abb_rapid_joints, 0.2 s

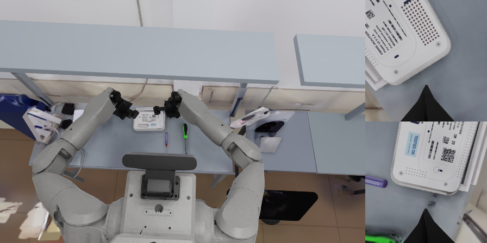R joints -45 -22 64 77 21 -26 76, 581 38 80, -8 27 -96, 95 32 1, 0. L joints 36 46 -51 -81 -19 -5 82, 563 266 69, -14 -24 -96, -88 47 1, 0. Camera 13 -48 1372, 38 0 -92, 5 -100 2
T_ROB_R: MoveAbsJ [-45.4,-22.3,64.3,77.0,20.6,-26.1,75.8], vmax, fine, tool0;
T_ROB_R: g_MoveTo 0.0;
T_ROB_L: MoveAbsJ [35.6,45.7,-50.6,-81.4,-19.0,-5.1,82.0], vmax, fine, tool0;
T_ROB_L: g_MoveTo 0.0;

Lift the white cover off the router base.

T_ROB_R: MoveAbsJ [-45.3,-22.2,64.3,76.8,20.5,-26.0,75.8], vmax, fine, tool0;
T_ROB_L: MoveAbsJ [35.3,45.9,-50.4,-81.8,-19.0,-4.9,81.4], vmax, fine, tool0;
